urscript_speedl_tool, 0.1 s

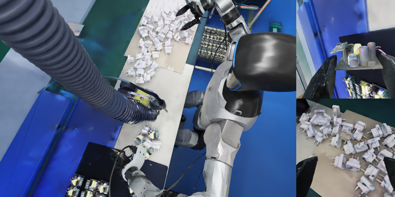R 149 584 572, -78 59 -18, -17 7 98, 82. L -119 661 -23, -57 69 46, 57 72 -39, 48. Camera 758, 0 95 32, 100 0 0

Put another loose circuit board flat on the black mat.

speedl(in_tool([0.000, 0.000, 0.000, 0.00, 0.00, 0.00]), a=5) # right
rq_move(0) # right
speedl(in_tool([-0.051, -0.008, 0.012, 0.20, 0.06, -0.69]), a=5) # left
rq_move(239) # left
